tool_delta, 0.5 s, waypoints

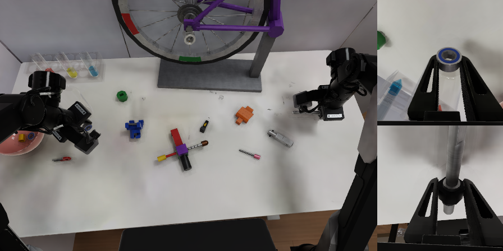R 419 657 349, 16 98 7, 2 -8 100, 26. L -306 632 292, 11 95 30, -69 29 -67, 25. Camera 696, 0 91 42, 100 0 0

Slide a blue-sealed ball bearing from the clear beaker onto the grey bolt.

R627540450465558546474 L564385438567502546475
